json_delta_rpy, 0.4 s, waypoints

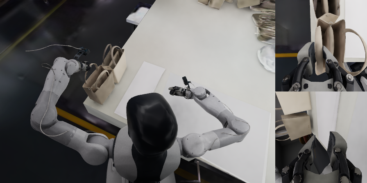R 474 -236 162, 49 71 -50, -25 -44 -86, 25. L 567 354 379, 57 -31 -77, -47 -88 0, 15. Camera -144 36 1285, 48 -1 -88, -4 -100 -1

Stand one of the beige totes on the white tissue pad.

{"left": {"position": {"x": -65.4, "y": -144.0, "z": 1.3}, "rotation": {"roll": -0.7, "pitch": 0.5, "yaw": 1.1}, "grip": 0.00}}
